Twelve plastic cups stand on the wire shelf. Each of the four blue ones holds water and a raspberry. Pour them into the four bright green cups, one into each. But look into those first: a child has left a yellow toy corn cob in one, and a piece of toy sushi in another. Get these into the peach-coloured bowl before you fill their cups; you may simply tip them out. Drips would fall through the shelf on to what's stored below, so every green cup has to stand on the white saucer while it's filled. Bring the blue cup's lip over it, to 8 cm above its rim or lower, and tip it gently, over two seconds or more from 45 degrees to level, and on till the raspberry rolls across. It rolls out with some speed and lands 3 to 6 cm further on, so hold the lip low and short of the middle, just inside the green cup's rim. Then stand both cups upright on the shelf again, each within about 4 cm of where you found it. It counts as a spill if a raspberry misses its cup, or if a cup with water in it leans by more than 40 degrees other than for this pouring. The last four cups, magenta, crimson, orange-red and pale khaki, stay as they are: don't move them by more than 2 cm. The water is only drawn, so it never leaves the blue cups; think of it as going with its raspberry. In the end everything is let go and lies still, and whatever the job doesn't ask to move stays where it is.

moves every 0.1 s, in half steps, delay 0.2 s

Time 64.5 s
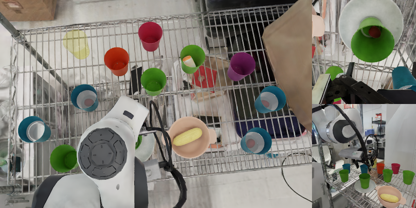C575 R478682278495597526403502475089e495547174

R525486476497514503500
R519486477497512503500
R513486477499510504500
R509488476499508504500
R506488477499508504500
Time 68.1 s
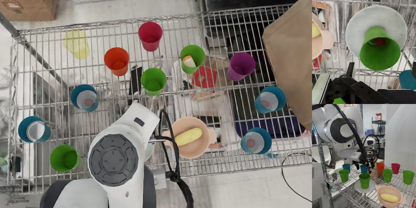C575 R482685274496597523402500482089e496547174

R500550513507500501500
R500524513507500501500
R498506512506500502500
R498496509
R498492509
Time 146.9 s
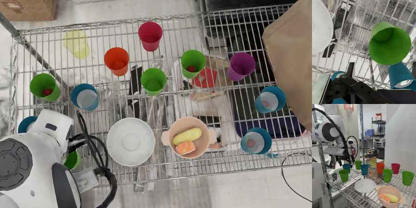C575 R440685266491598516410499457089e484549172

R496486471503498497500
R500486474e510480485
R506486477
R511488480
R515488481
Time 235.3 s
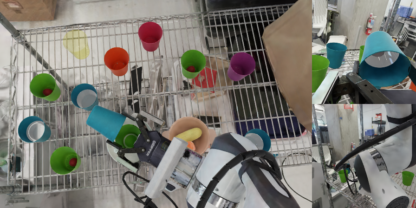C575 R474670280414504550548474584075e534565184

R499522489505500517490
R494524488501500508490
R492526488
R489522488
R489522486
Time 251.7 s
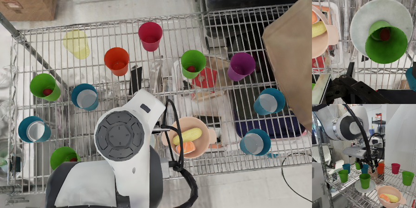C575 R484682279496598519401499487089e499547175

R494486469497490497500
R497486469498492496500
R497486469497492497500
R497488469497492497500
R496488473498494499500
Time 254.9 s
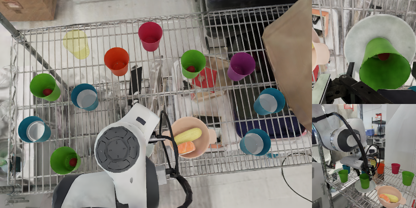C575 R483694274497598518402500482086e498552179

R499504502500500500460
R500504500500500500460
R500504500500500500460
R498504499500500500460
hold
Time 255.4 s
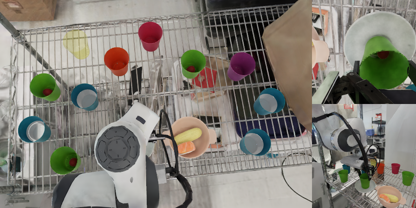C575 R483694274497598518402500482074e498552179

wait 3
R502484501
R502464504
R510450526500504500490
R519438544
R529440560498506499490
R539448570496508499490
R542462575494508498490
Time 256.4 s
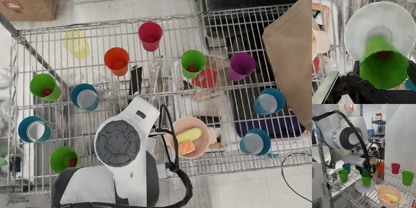C575 R483690279496598520401500483074e498553179

R543476581494508498490
R540488584496506499490
R540494587497506497490
R539498588497506497490
R538496590497506497490
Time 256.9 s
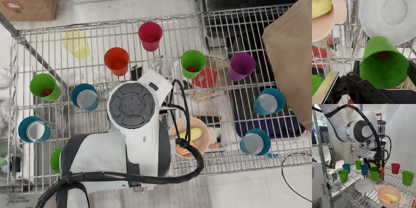C575 R489685292497598520401499488074e501557182

R527494565496504499490
R525494561496504499490
R523494557496504499490
R523492554497504497490
R519490544
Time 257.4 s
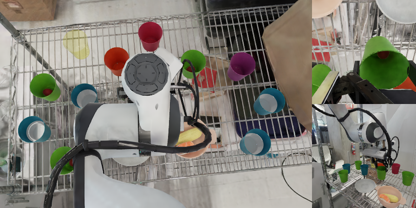C575 R494687305497598520400499491074e503566188

R518494535
R517496529495504496490
R517496527495504496490
R517494524497504497490
R515494523
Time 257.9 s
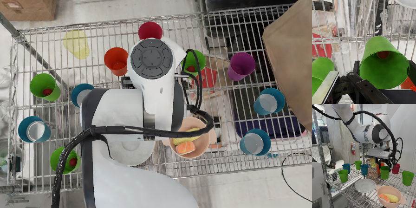C575 R497689312497598520400499492074e503574192

R516492521497504497490
R515492520495504496490
R515490517495504496490
R511486512497504497490
R509484508
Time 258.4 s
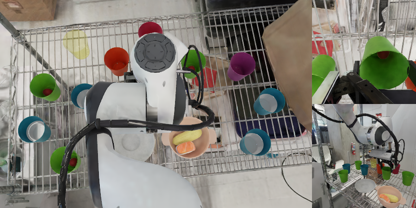C575 R498690316498598520400499492074e504579193

R510482503
R510480500497504497490
R510480500495504496490
R508482499
R504486498
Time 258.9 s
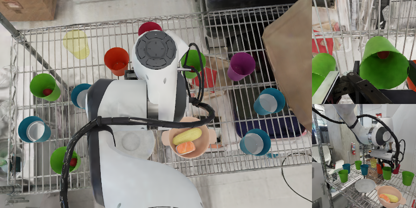C575 R498690317498598520400499493074e504581194

R503494497
R500498497
R498500496
hold
hold
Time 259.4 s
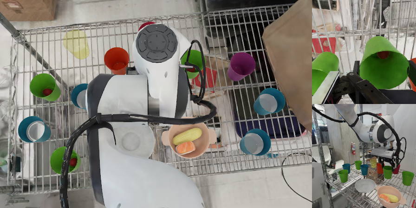C575 R499689317498598519400500494074e504581194

hold
R504500498
R505500497
R503500497
hold
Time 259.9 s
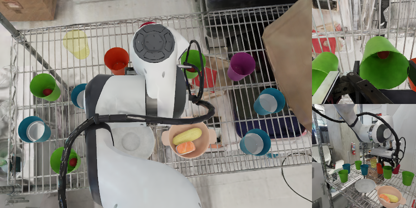C575 R499688317499598519400500494074e503581194

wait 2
R500516497500500503490
R500532497499500504490
R500540500
R500544503
R497536507
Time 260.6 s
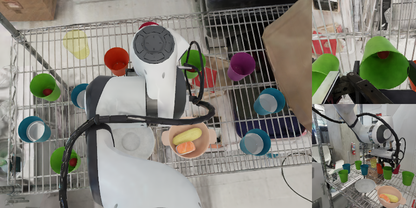C575 R499691316500598517400501494074e504581194

R496526512
R495514519505498504490
R494508521506498505490
R495506522506498505490
R495506522506498505490
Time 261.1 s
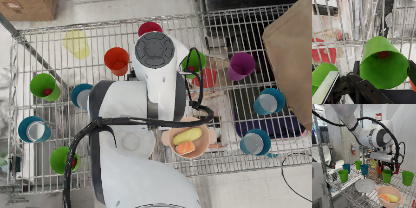C575 R500695314500599515400501494074e504583194

R495506522506498505515
R494506521506498505515
R496506515505498504515
R497504510503498503508
R497502503
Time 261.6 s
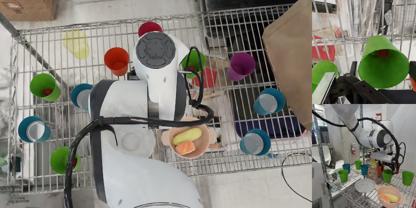C575 R500695316499598517400500495085e504584195

hold
R497498497
R497498497
hold
hold
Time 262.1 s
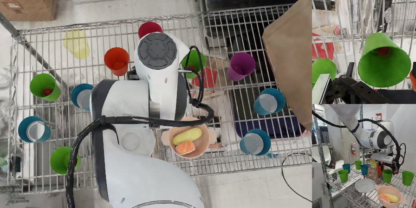C575 R499696317498598519400499494089e505585195

hold
R500478497
R500458497
R499426494
R502402488
R502390468
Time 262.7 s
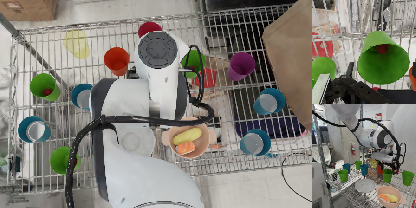C575 R499694318498598520400499494089e505584195

R503392446493500499500
R505404424491500498500
R506418410488500498500
R506430397488500498500
R506438391490500497500
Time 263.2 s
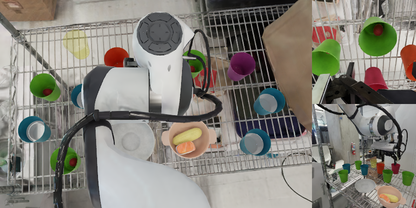C575 R499675318497597522400498494089e505572190

R507444387491500498500
R508446385494500498500
R509460407
R508474427
R507486447
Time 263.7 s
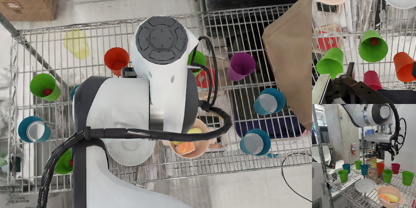C575 R499666307497598519400498493089e505558184

R506494461
R505498471
R505496475
R505494478
R505494484
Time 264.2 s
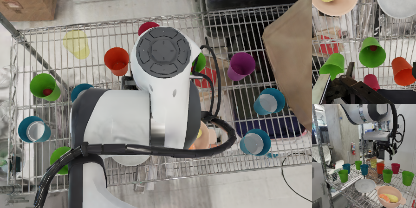C575 R499664301496598519400498493089e505553180

R506496489
R505498497
hold
R502504504
R501504506
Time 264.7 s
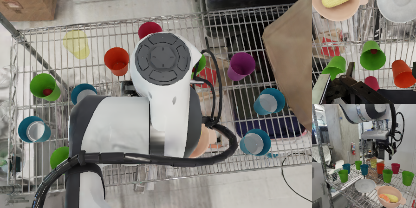C575 R500663298497598518400499493089e505550178

R499504504
R499504504
R501504506
R501504506
R501504506
R501504506
R501504506
R501502506
R501502506
R501500506
R501500506
R499498504
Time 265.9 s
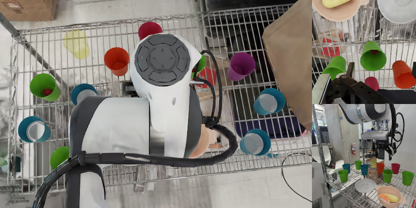C575 R500664299498598518400499493089e505550178

hold
hold
hold
hold
hold
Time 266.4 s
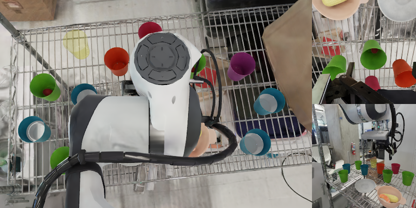C575 R500664299498598519400499494089e505551179

done
